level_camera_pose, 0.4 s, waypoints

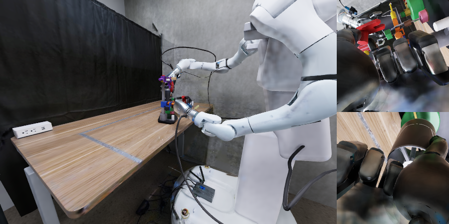R -5 100 1058, 0 100 -5, 100 0 4, 81, tips -34 -117 246, -33 -217 245, -5 -143 145, 21 -137 143, 37 -147 131. L 95 108 766, 28 -26 92, -90 26 34, 12, tips -39 156 227, -40 181 227, -20 155 132, 0 156 130, 15 166 116. Camera 294, 0 26 97, 100 0 0
R499525514500600495600500504081t500500500i500500500m500500500r500500500l500500500 L524527442528474592410526534012t500500500i500500500m500500500r500500500l500500500

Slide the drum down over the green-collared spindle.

R499526514502600495600498504038 L524527442528474592410526534000i500499500
